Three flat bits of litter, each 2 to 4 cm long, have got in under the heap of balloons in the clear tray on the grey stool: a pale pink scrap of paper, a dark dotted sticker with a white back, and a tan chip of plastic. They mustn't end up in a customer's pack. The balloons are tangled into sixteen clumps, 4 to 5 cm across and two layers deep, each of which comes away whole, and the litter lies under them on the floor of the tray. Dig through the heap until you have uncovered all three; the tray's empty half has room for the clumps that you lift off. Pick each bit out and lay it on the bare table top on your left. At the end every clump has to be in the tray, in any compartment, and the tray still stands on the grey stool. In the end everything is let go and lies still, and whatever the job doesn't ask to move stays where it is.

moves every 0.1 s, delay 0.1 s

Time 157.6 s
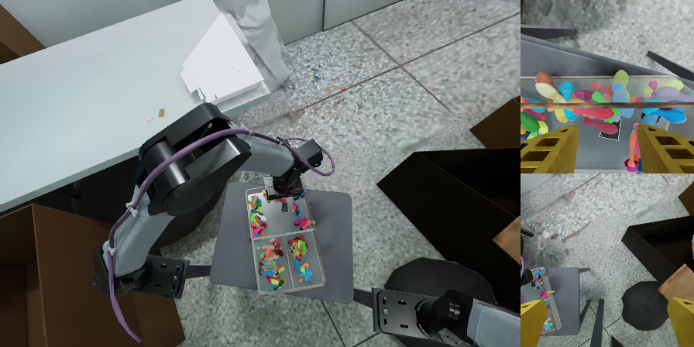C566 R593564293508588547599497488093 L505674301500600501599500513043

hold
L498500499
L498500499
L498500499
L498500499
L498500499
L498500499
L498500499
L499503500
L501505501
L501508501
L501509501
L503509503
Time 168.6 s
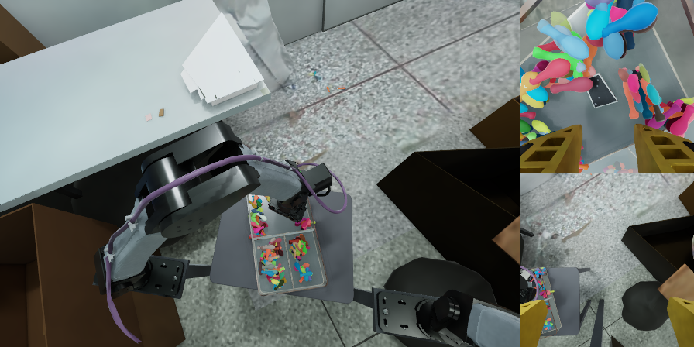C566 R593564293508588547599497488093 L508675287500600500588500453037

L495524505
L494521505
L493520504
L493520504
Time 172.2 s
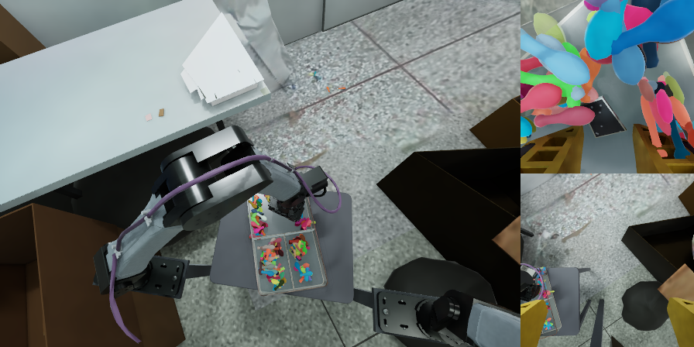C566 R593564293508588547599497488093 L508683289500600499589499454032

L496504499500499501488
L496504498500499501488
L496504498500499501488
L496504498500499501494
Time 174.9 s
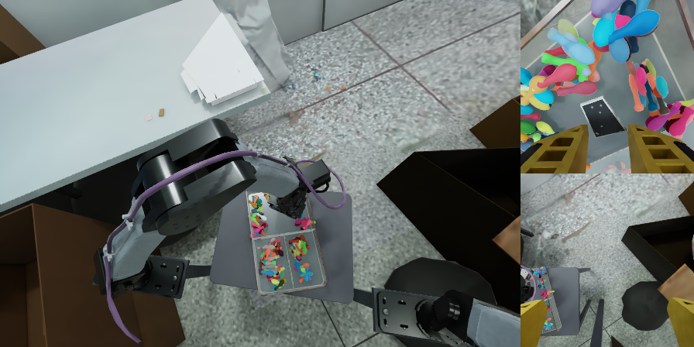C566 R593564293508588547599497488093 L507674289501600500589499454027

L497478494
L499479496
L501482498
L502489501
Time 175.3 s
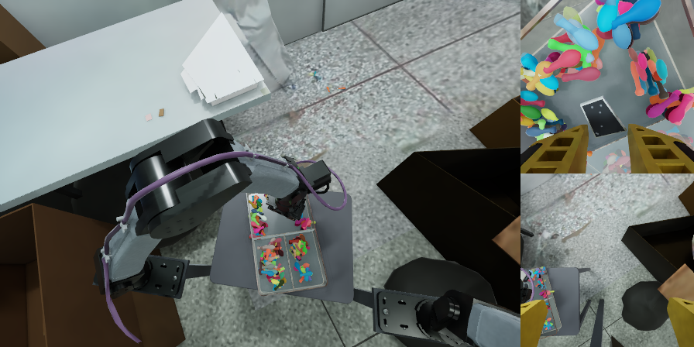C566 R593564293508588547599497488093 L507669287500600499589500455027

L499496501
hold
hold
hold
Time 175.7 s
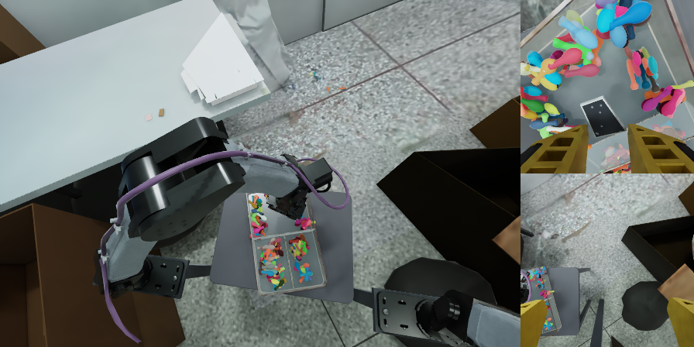C566 R593564293508588547599497488093 L507668287500600499589500455027

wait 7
L496490503
L491480505
L481473510
L472470516
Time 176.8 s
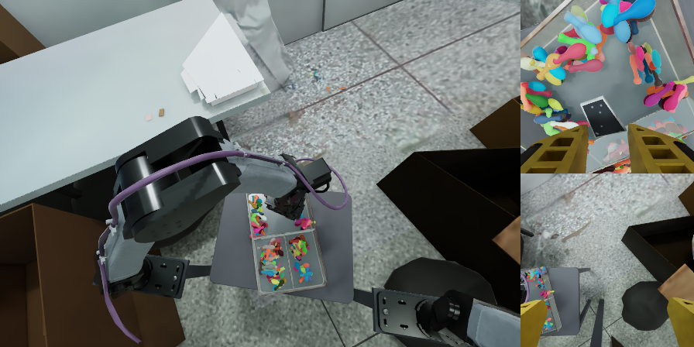C566 R593564293508588547599497488093 L505664287501600500590499456027

L466475520
L462481520499502502500
L461484519499504502500
L460484518498504502500
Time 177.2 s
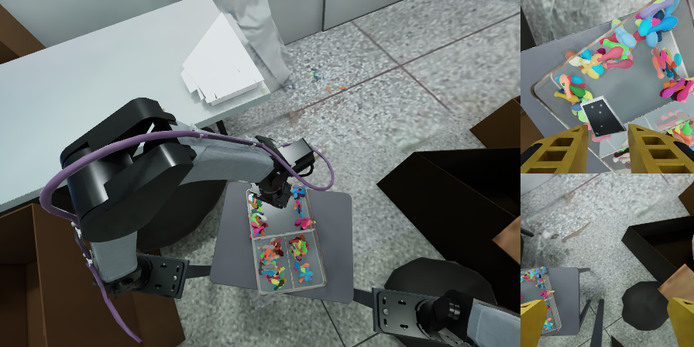C566 R593564293508588547599497488093 L494657294501600500591499458027

L470487514499504502500
L472487514499505501500
L469486514499505501500
L462484516498505501500
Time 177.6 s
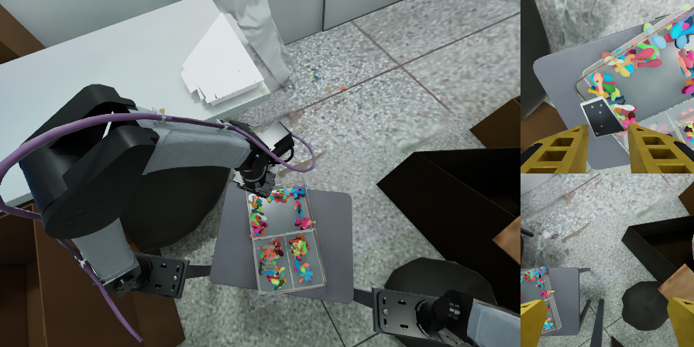C566 R593564293508588547599497488093 L485652299501600500590500457027

L470487514499504501500
L471487513499504501500
L469487512498505501500
L463485514498505501500
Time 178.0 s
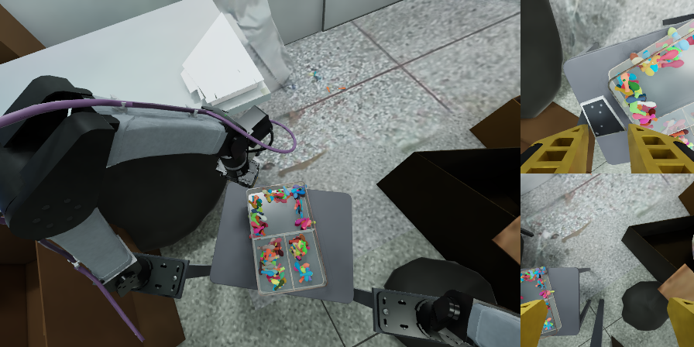C566 R593564293508588547599497488093 L475648304501600501590500457027

L469487513498504501500
L470487511498505501500
L469487511497505501500
L464484514497505500500
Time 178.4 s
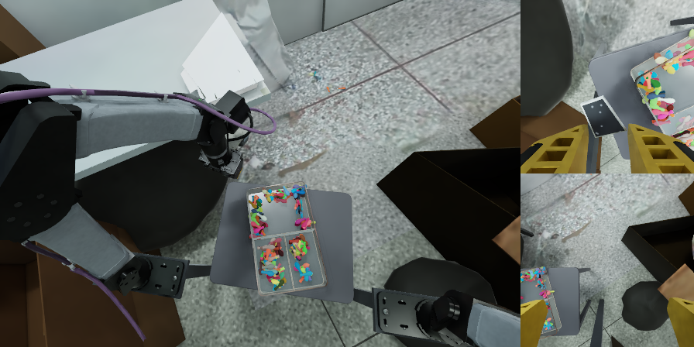C566 R593564293508588547599497488093 L465644309500600501590500457027

L471486512498504500500
L473484513499505499500
L474483515499506499500
L469480520499505499500
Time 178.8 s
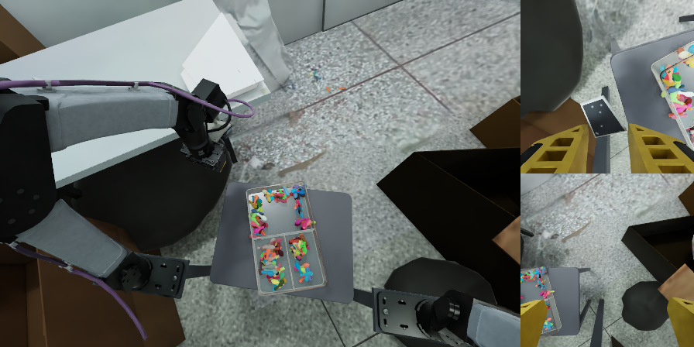C566 R593564293508588547599497488093 L455640313499600499591500458027

L475481519500504499500
L476481520501505498500
L473481519500505499500
L468480523500505498500
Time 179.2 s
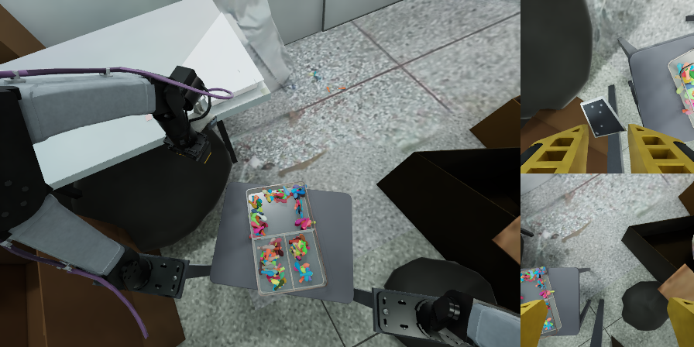C566 R593564293508588547599497488093 L445636318499600499591500458027

L474483519500504498500
L474487518500505499500
L472489517499506499500
L466488522499505499500
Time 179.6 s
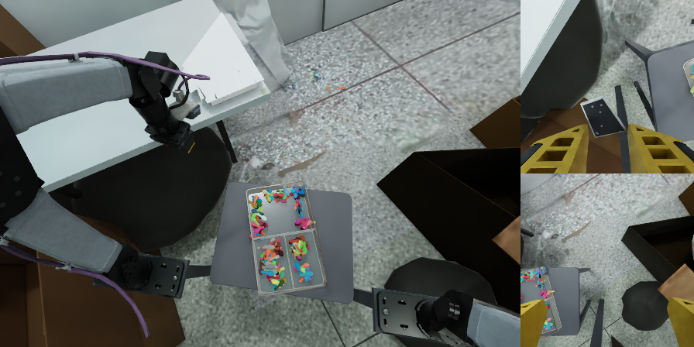C566 R593564293508588547599497488093 L435632323499600500591500458027

L472492519499504499500
L472499517497505499500
L471505516495505499500
L465505520495505499500
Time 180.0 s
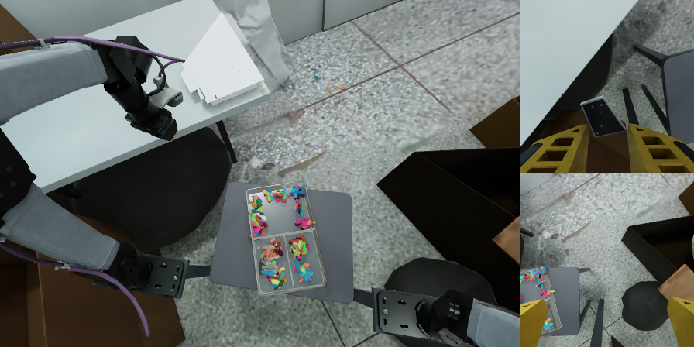C566 R593564293508588547599497488093 L425628329499600502590501457027

L471504517496504499500
L471504516497505499500
L471506517496505499500
L465508521496505498500
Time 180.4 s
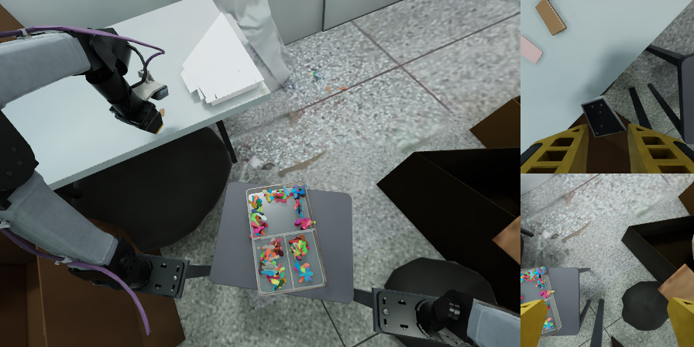C566 R593564293508588547599497488093 L415627335499600502590502457027

L470509517496503498500
L470509515496504498500
L470508516496505498500
L465508520497504498500
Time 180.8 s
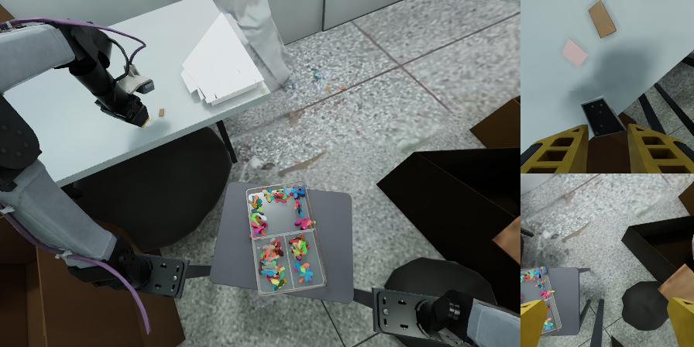C566 R593564293508588547599497488093 L405627341499600502590502457027

L470509515497503498500
L475517510496503498500
L482522509495504497500
L483525510496504497500
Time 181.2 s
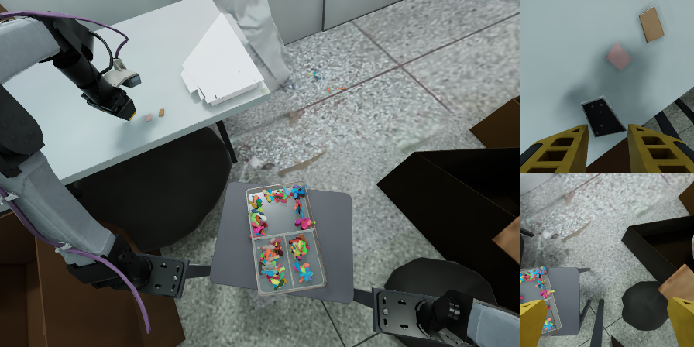C566 R593564293508588547599497488093 L395628345499600502590502457027

L483524509496503497500
L486519506497503498500
L491518506498503498500
L496519504498503498500
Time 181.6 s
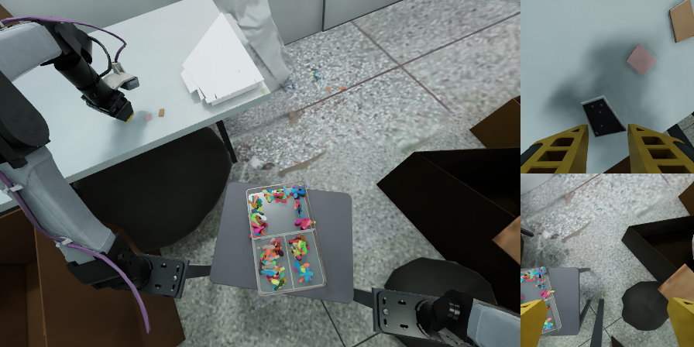C566 R593564293508588547599497488093 L391631347499600500590501457027

L497521505499502498500
L497524505499502498500
L497526505
L497528503498502498500
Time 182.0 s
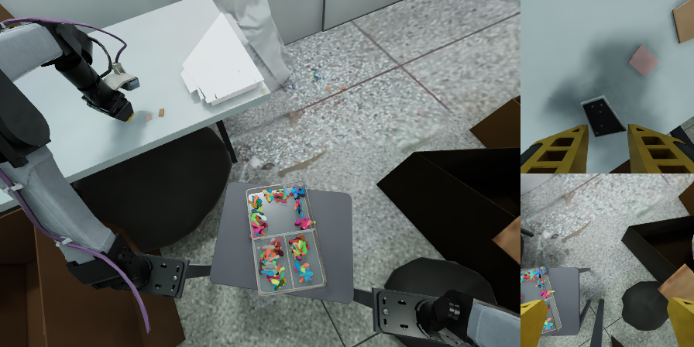C566 R593564293508588547599497488093 L391632348499600501590502456027

L497528502498502498500
L497525502498502498500
L498522502498502498500
L498520502498501498500
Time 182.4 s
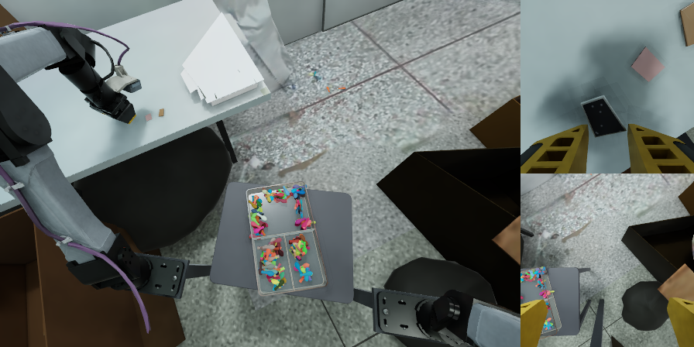C566 R593564293508588547599497488093 L391634348499600501590502456027

L498520501498501498500
L498520501498501498500
L498520501498501498500
L498517500498501498500
L498510500
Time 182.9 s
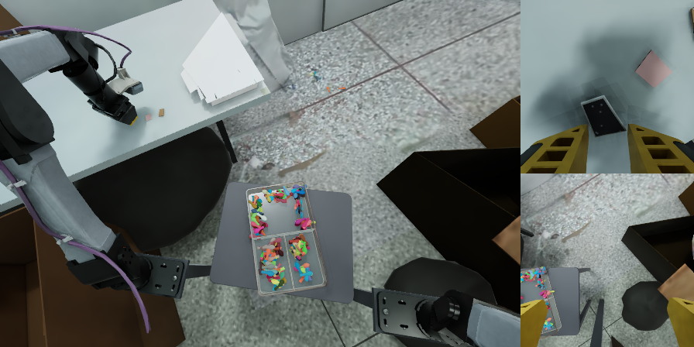C566 R593564293508588547599497488093 L390638348499600499589500455027

L499503501
hold
hold
hold
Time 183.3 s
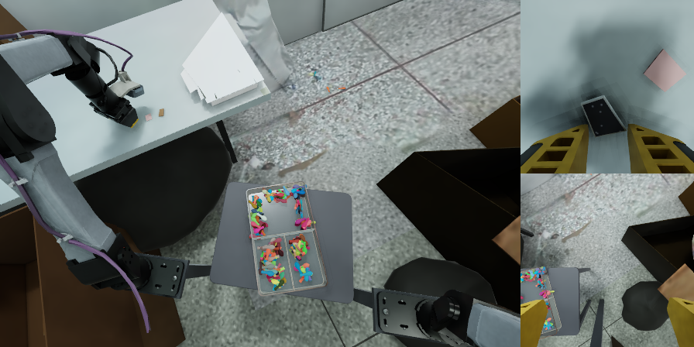C566 R593564293508588547599497488093 L390639348499600499589500455027

hold
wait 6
L501499500500500499516
L501499500500500499516
L501499500500500500511
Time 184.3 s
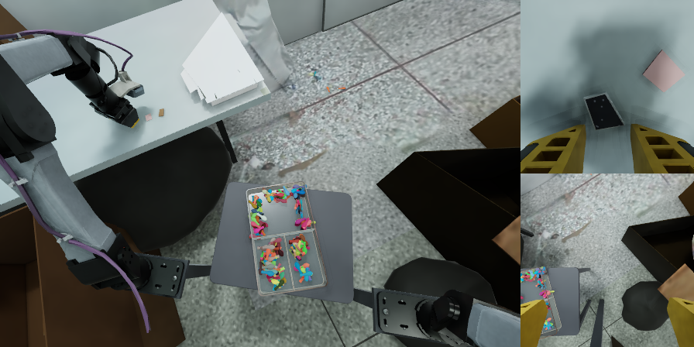C566 R593564293508588547599497488093 L390639348500600499589500455042

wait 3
L500490499
L500480499
L500465499
L500451501
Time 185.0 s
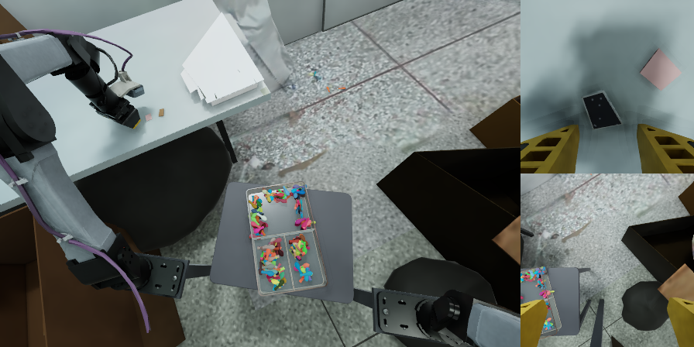C566 R593564293508588547599497488093 L390638348500600498589499455042

L500442500501500500540
L501438497500500500540
L502452494499500500531
L502466492499500500511
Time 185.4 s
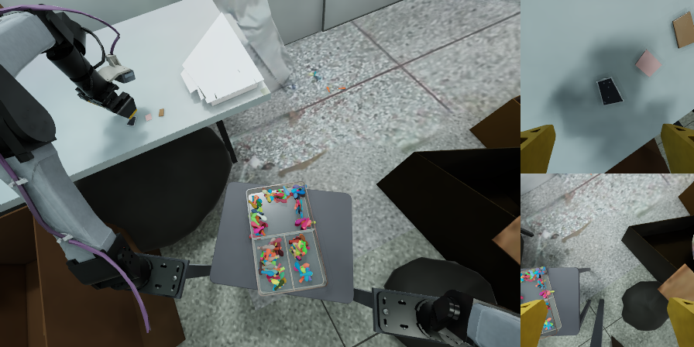C566 R593564293508588547599497488093 L389624351500600500589500455087

L503480489498500500506
L502483492
L501483496
L501483497
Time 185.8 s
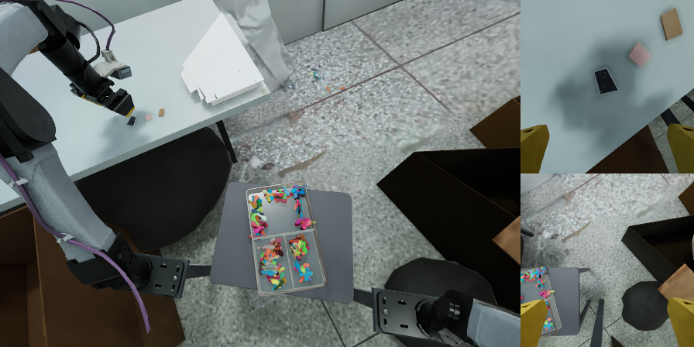C566 R593564293508588547599497488093 L390623348501600496589497455092

L500484499503500501500
L499485501503500501500
L499488502503500501500
L499494501
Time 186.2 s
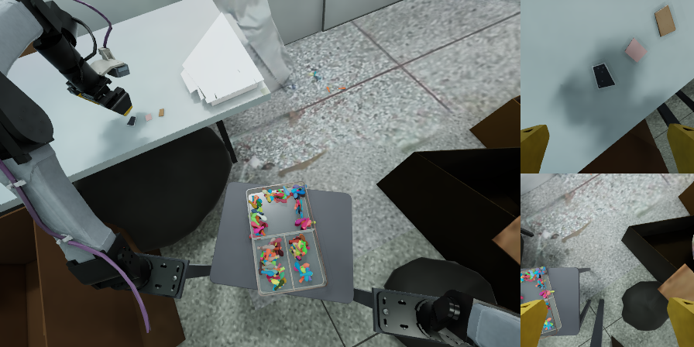C566 R593564293508588547599497488093 L390619348500600498589499455092

hold
L500502500
L500503500
L500503500
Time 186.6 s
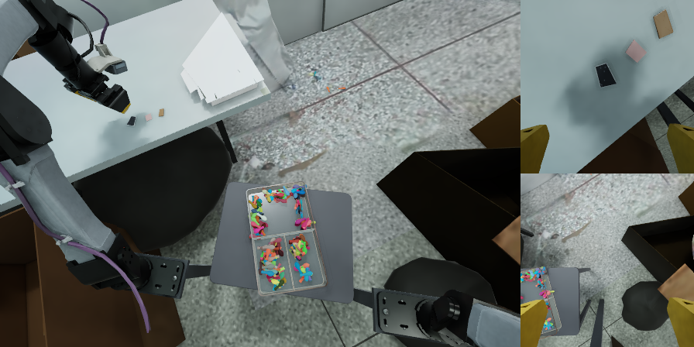C566 R593564293508588547599497488093 L390619348500600499589499455092

L500503500
L500502500
L500503500
L500502499
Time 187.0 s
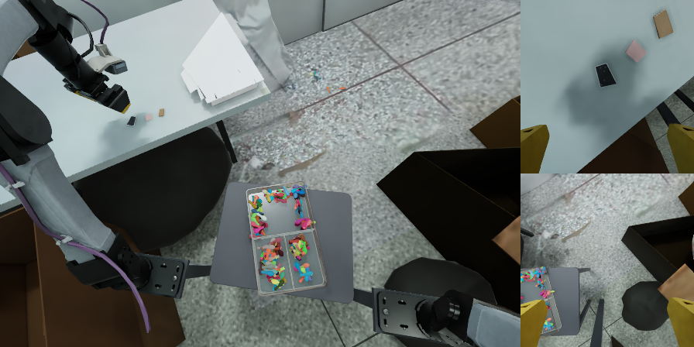C566 R593564293508588547599497488093 L390619348500600499589499455092

L500502500
L500502500
L500502500
L500502500
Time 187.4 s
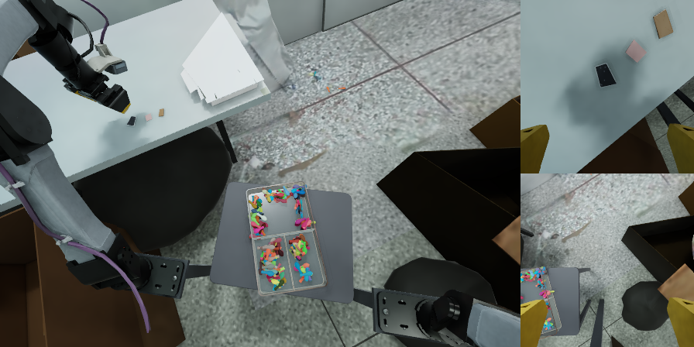C566 R593564293508588547599497488093 L390619348500600499589499455092

L500502500
L500502500
L500502500
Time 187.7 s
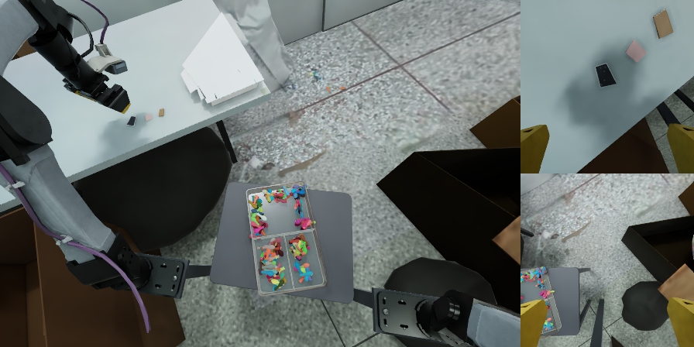C566 R593564293508588547599497488093 L390619348500600499589499455092

L500502500
L500502499
L500502500
done
